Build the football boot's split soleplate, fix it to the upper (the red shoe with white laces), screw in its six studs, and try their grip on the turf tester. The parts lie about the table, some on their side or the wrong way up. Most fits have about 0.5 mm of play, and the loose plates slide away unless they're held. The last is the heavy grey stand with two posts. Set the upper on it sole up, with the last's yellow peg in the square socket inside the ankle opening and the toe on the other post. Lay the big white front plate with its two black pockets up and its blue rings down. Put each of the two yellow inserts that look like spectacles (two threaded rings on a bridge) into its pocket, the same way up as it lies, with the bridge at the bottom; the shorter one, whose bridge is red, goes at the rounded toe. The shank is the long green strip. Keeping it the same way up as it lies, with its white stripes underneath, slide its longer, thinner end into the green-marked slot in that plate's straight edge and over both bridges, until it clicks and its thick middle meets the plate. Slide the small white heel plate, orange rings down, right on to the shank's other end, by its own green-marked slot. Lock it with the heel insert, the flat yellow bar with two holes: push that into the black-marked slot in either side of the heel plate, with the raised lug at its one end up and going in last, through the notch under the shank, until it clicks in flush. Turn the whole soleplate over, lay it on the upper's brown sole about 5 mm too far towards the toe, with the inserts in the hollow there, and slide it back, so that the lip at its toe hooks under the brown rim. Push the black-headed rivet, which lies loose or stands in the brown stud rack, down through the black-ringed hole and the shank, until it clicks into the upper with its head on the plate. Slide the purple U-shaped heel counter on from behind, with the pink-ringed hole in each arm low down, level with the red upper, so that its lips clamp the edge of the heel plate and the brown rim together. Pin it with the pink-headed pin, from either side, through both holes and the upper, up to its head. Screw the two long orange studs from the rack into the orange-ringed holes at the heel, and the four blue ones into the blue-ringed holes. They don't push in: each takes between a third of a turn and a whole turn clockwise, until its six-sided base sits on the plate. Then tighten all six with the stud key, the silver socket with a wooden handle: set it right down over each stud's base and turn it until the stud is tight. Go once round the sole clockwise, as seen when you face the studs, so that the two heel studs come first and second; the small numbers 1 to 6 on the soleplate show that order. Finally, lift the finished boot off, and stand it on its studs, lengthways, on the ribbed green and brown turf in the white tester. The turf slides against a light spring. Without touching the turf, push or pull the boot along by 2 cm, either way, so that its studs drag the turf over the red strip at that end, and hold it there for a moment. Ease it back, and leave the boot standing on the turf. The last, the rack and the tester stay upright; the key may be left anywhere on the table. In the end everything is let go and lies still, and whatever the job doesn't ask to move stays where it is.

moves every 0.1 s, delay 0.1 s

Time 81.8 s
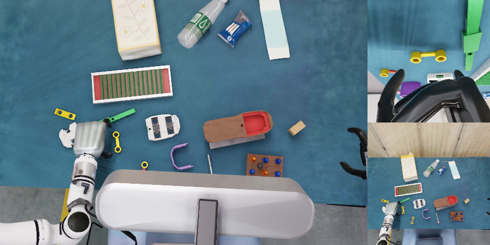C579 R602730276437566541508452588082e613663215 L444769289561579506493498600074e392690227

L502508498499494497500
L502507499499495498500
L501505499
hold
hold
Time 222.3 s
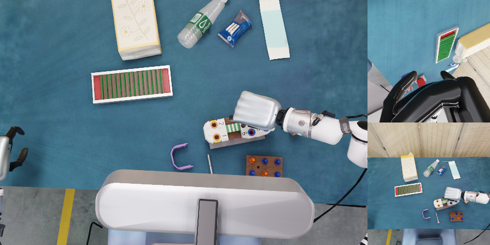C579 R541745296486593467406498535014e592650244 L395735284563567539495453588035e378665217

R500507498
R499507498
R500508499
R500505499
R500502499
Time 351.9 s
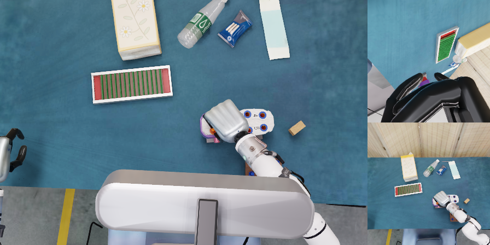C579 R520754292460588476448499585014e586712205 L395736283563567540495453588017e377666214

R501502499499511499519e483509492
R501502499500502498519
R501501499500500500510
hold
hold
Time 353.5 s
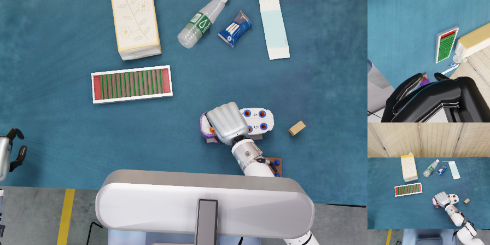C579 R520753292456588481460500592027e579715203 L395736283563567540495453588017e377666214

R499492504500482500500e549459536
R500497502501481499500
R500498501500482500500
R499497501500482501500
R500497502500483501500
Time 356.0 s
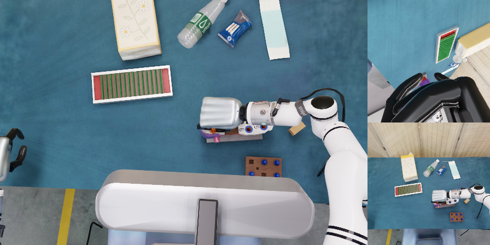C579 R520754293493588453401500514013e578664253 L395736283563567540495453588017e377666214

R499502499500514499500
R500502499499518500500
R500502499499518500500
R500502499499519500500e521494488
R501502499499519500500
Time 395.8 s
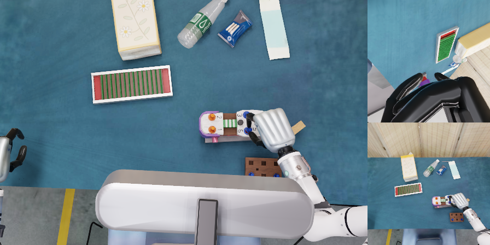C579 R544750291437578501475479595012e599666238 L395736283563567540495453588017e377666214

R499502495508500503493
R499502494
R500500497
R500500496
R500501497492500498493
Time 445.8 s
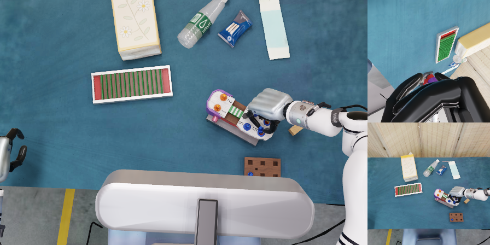C579 R553751292479575437435538566013e575639252 L395736283563567540495453588017e377666214

R500500499511500512492
R501501498512503515492
R501501498512503515492
R502501497510503514492
R502502497509502512492
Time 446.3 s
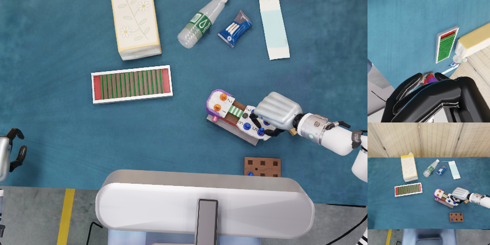C579 R553751292465581452429511570013e590646245 L395736283563567540495453588017e377666214

R501503498505501507492
R501504498
R501504498
R500504498
R500504498
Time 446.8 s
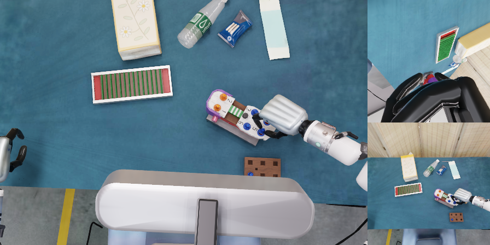C579 R554751291457580459430499571012e595652242 L395736283563567540495453588017e377666214

R500504498
R501504498
R501504498
R500504498
R500504498
R501504498
R501504498
R500504498
R500504498
R501504498
R501502498
R500501498
R500501497
R501501497
R502501498
R502501500
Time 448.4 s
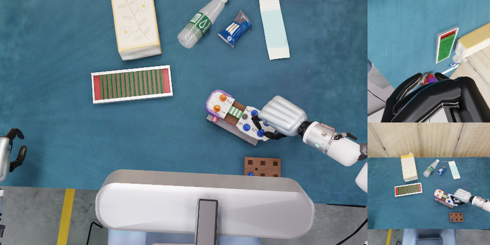C579 R553751290457580458430500571012e595652242 L395736283563567540495453588017e377666214

R502501500
hold
hold
hold
hold
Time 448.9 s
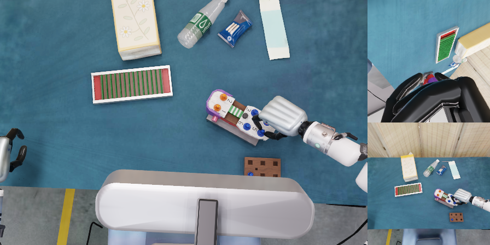C579 R554752290458580458430500571012e595652242 L395736283563567540495453588017e377666214

hold
R500501500
R500502500
R500502500
R499503500
R499503500
R500503500
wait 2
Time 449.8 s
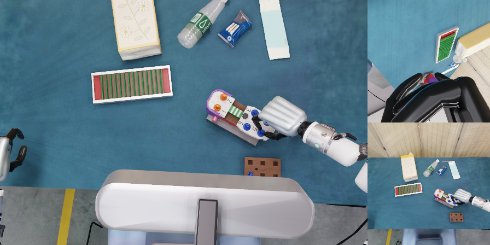C579 R554753290458580458430500571012e595653242 L395736283563567540495453588017e377666214

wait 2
R500501500500508500492
R500501500500516500492
R501501499499520500492
R501501499499521500492
R501501499498521501492
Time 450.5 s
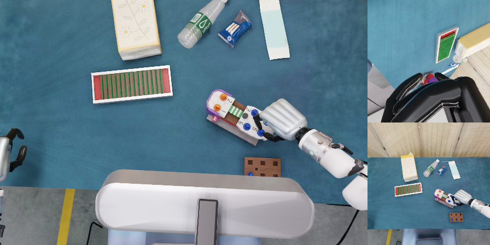C579 R554753290451582469445499584012e598651239 L395736283563567540495453588017e377666214

R501501499498521502492
R501501499499521501492
R501501499499522501492
R501501499499521502492
R501501499499520502492
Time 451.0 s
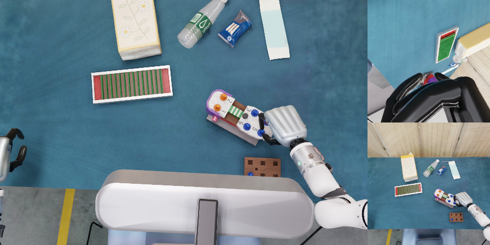C579 R554753290443581488478499598012e600654237 L395736283563567540495453588017e377666214

R500501499499512501492
R500501500499505500492
hold
hold
hold
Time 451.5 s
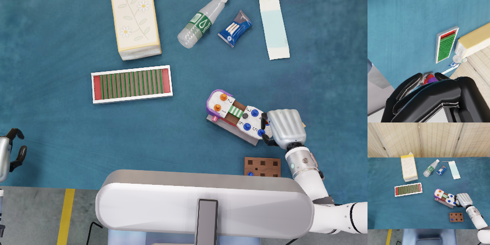C579 R554753290441580495492500600012e599657239 L395736283563567540495453588017e377666214

hold
R500501499500508500492
R500501498500516500492
R499501498500519501492
R499501498499520501492
R499501498499520501492
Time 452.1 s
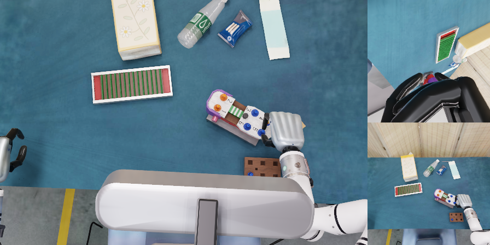C579 R554753290441581508513499599012e595664243 L395736283563567540495453588017e377666214

R499501498500519500492
R499501498500519500492
R499501498500520500492
R499501498499520500492
R499501498499519500492
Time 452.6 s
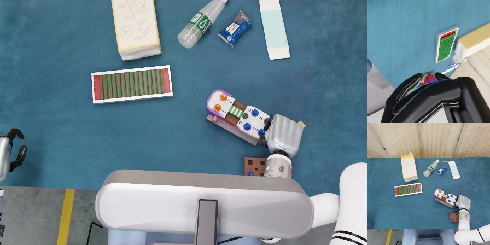C579 R554753290448580528547499588012e584677247 L395736283563567540495453588017e377666214

R499501498500511500492
R499501498500503500492
hold
hold
hold
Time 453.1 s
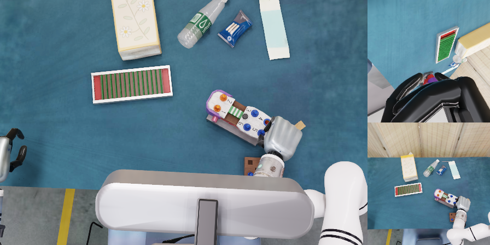C579 R554753289452580535558499581012e578683248 L395736283563567540495453588017e377666214

R500501499500508501493
R500501499500516501493
R499501498499519500493
R498501497499519500493
R498501497499520500493
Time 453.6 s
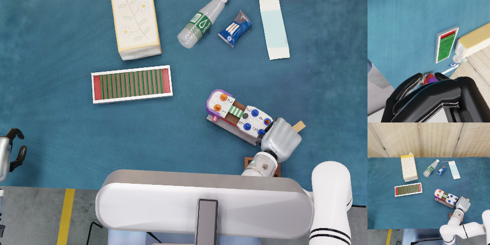C579 R554753290460580545574499567012e571687249 L395736283563567540495453588017e377666214

R498501498499520500493e469500507
R498501498499519500494e469493509
R498501498499518500494
R498501497499519500494
R498501497499519500494
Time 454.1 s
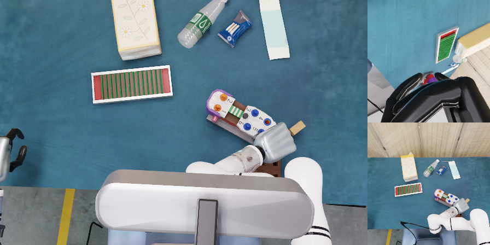C579 R553754289478580556593500538011e557688252 L395736283563567540495453588017e377666214

R498501498499511500494
R499501498500503500494e494495502
R499500499e498495502
hold
hold
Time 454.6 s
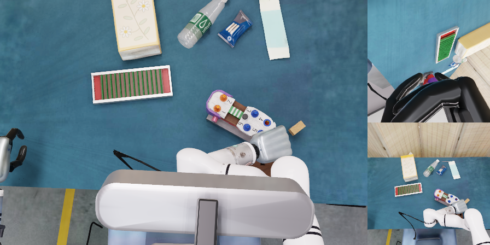C579 R553754289485580558597499525011e551686253 L395736283563567540495453588017e377666214

hold
R500500500500500500514
R500500500500500500509
R500500500500500500521
R500499501500500500516e497487506
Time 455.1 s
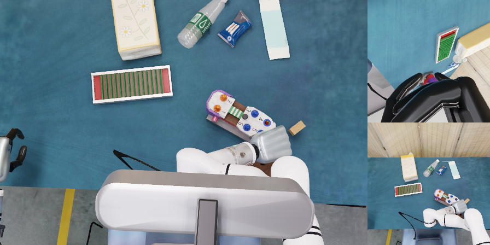C579 R553754289485580558597500525015e551686253 L395736283563567540495453588017e377666214

R500499501500500500510e497487506
R501497501
R501494502499493499500
R500490504497485499500
R503491505499482499500
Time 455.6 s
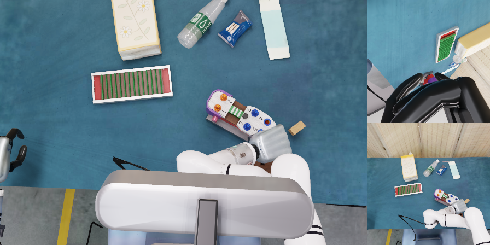C579 R552753289481582555594500533023e552683254 L395736283563567540495453588017e377666214

R503496503500482499500e514476508
R504500500500482499500e511474508
R505499499500482499500
R505500499500482499500
R506500500500483499500
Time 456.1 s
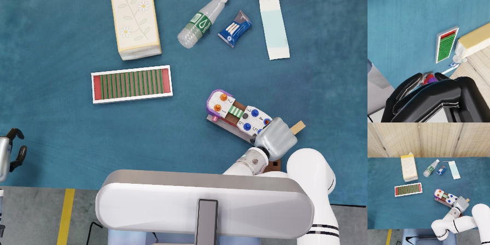C579 R551751290463581545578500563023e560674257 L395736283563567540495453588017e377666214

R506500500499483499500e510477503
R507500500499483499500e509475503
R508499500500482498500
R508500499500483499500
R509501499499483499500
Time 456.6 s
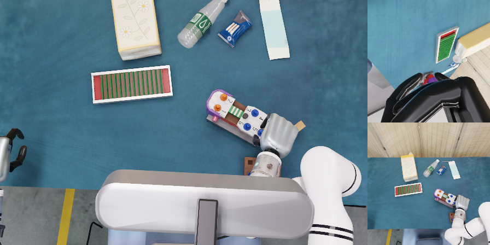C579 R551751290450581531552500586023e567667257 L395736283563567540495453588017e377666214

R510500499499483498500
R511500499499484498500
R510501499499484499500
R511501499499483499500
R511502499499483498500
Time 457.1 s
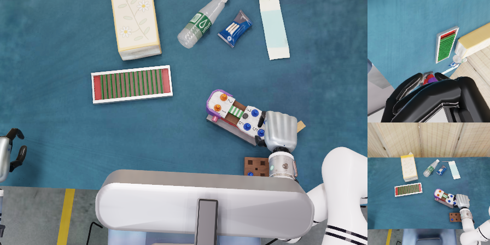C579 R550751290442581513520499598023e575659255 L395736283563567540495453588017e377666214

R512502499499484498500
R512502500498484498500
R514502500498484497500
R514502500499484497500
R513502500499484498500
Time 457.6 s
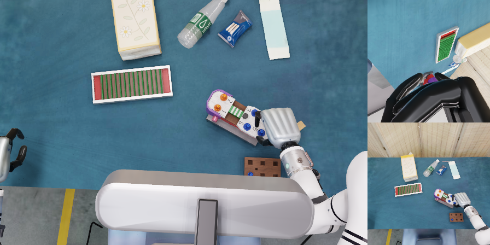C579 R550751290442581493486498599023e583652251 L395736283563567540495453588017e377666214

R513502500498484498500
R514502501498484497500
R514502501499485497500
R514503502499485497500
R513505502499485497500
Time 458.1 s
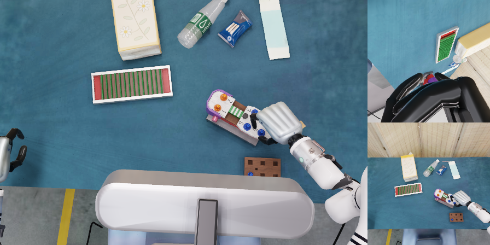C579 R550751290448581474453498588023e586649249 L395736283563567540495453588017e377666214

R513506503499484497500
R511506502498484498500
R511503504499492498500
R509501504
R509500506499504499500
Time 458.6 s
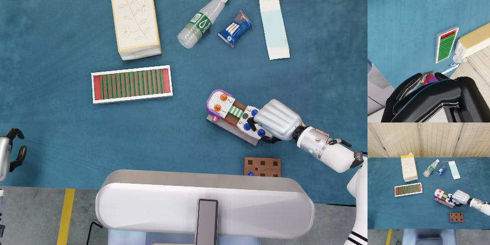C579 R551753289457582461431499573023e586652249 L395736283563567540495453588017e377666214

R509499507499504498500
R509499507500504498500
R510499507500504498500
R508499505
R504499503
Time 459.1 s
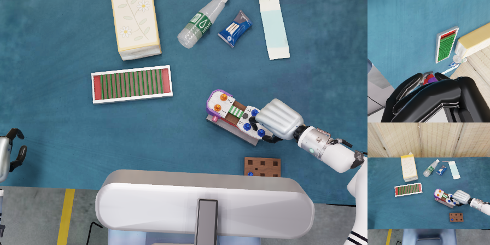C579 R552753290457582462433500574023e586651249 L395736283563567540495453588017e377666214

R502499502
hold
hold
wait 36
R502501500500492501500
R503503500499484501500
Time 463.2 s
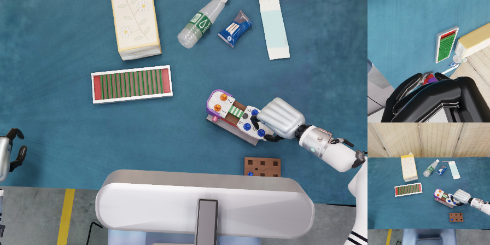C579 R553753291458582461433500574024e586651249 L395736283563567540495453588017e377666214

R501505497500488500484
R498506495500495500484
R498504496499499500493
R499502498
R499502498499508500500
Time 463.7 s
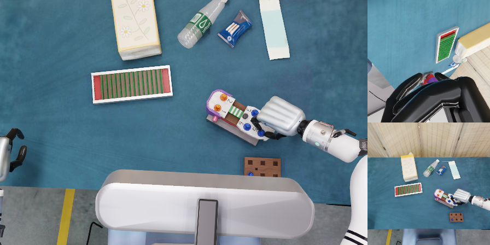C579 R554754291463582457424500565012e586655250 L395736283563567540495453588017e377666214

R499501498500516500500
R500501499499520500500
R500501500499520501500
R500501500499520501500
R500501500499520501500
